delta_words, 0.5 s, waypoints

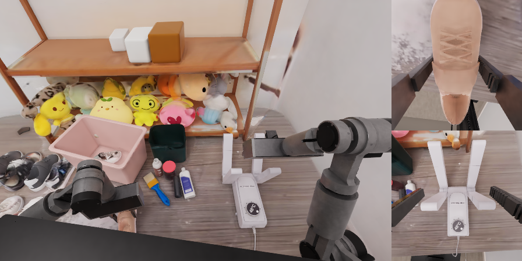R 204 473 354, -2 85 53, 100 1 3, 92. L -239 677 231, 0 100 0, 97 0 26, 53. Base. Head 7 46. Camera 753, 0 72 69, 100 0 0

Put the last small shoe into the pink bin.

R right 0 tipaway 0 L left 2 up 100 away 6 cw 31 close 41 B500500500 E500500
